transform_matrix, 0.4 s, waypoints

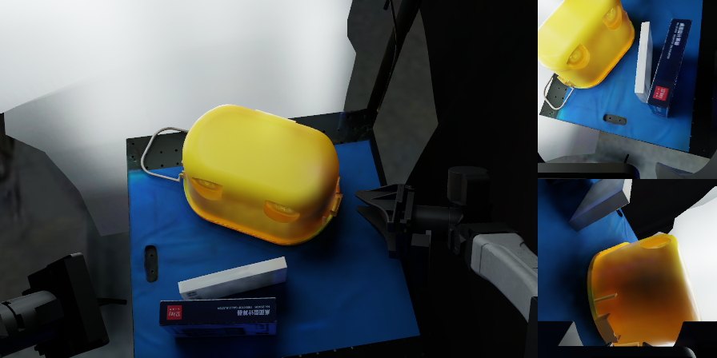R 486 -155 67, 32 91 -28, 49 10 87, 32. L 342 288 207, 33 -55 -77, -94 -21 -26, 63. Camera 170 59 929, 40 -6 -91, -14 -99 0
right matrix: -0.814 0.488 0.315 0.486 0.412 0.102 0.906 -0.155 0.410 0.867 -0.284 0.067; gripper: 0.032
left matrix: 0.019 -0.944 0.330 0.342 -0.807 -0.209 -0.552 0.288 0.590 -0.256 -0.766 0.207; gripper: 0.063

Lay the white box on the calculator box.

right matrix: -0.767 0.572 0.291 0.468 0.381 0.042 0.923 -0.161 0.516 0.819 -0.250 0.069; gripper: 0.033
left matrix: -0.026 -0.940 0.340 0.331 -0.835 -0.167 -0.525 0.290 0.550 -0.298 -0.780 0.223
